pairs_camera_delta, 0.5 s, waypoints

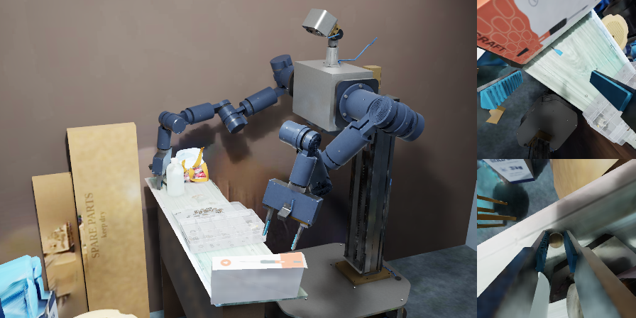R -340 116 2153, -14 92 35, 10 -34 93, 20. L 122 235 1480, -28 93 24, -84 -36 40, 92. Camera 860, 0 -94 -34

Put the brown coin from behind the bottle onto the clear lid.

R: position x=+1 y=-47 z=-15 rotation rx=+0.1 ry=+0.0 rz=+0.0 grip=-4 | L: position x=+0 y=+0 z=+3 rotation rx=+0.1 ry=+0.0 rz=+0.0
